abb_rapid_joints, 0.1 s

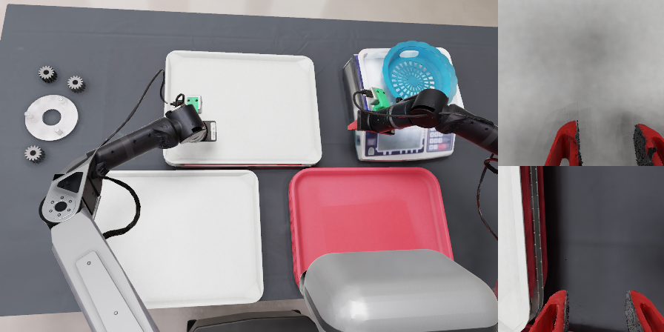R joints 31 138 -85 -9 -64 58, 524 -223 132, 19 26 -94, -3 -96 -27, 24. L joints -26 146 -87 26 69 -63, 534 205 80, 27 -10 -96, -3 -100 10, 24. Camera 183 206 1010, 27 -14 -95, -7 -99 13
T_ROB_R: MoveAbsJ [30.7,137.6,-85.1,-9.0,-63.9,57.7], vmax, fine, tool0;
T_ROB_R: g_MoveTo 23.7;
T_ROB_L: MoveAbsJ [-25.8,146.3,-86.8,26.2,68.6,-63.0], vmax, fine, tool0;
T_ROB_L: g_MoveTo 23.9;

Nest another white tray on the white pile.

T_ROB_R: MoveAbsJ [30.5,140.4,-88.9,-7.9,-63.6,56.0], vmax, fine, tool0;
T_ROB_R: g_MoveTo 24.8;
T_ROB_L: MoveAbsJ [-26.5,146.9,-90.1,24.7,68.5,-60.2], vmax, fine, tool0;
T_ROB_L: g_MoveTo 25.2;
